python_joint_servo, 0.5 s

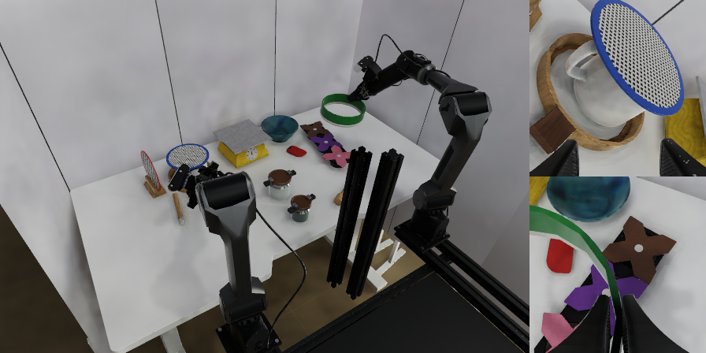R joints -20 85 -75 36 54 -57, 398 -335 232, 64 29 -71, 41 -91 0, 6. L joints -11 91 -38 2 -25 -49, 422 223 112, 88 -19 -43, 18 -71 68, 44. Camera -393 497 848, 64 -40 -66, -53 -85 0
right.servo_j([-0.344, 1.483, -1.309, 0.628, 0.939, -0.990])
right.gripper.move(0.006)
left.servo_j([-0.186, 1.593, -0.663, 0.036, -0.439, -0.863])
left.gripper.move(0.044)

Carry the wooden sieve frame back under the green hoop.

right.gripper.move(0.000)
left.servo_j([-0.176, 1.582, -0.824, 0.063, -0.029, -0.526])
left.gripper.move(0.045)
